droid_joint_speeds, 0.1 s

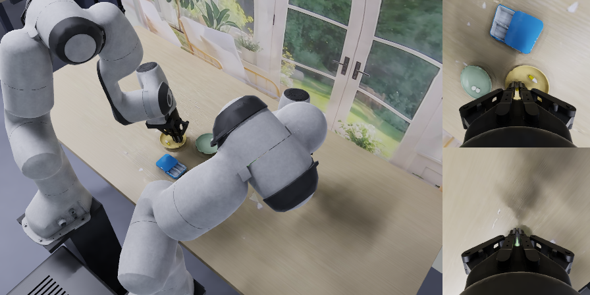R joints -59 34 54 -129 -46 141 42, 526 -249 64, 0 1 -100, -86 -52 0, 5. L joints -22 16 6 -149 -60 168 150, 426 138 25, 10 -19 -98, -45 87 -21, 9. Camera -221 -588 1122, 50 40 -77, 62 -78 0

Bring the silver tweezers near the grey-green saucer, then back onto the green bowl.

[0.00, 0.00, 0.00, 0.00, 0.00, 0.00, 0.00, 1.00, -0.28, -0.38, 0.33, -0.23, 0.72, -0.11, -0.76, 1.00]
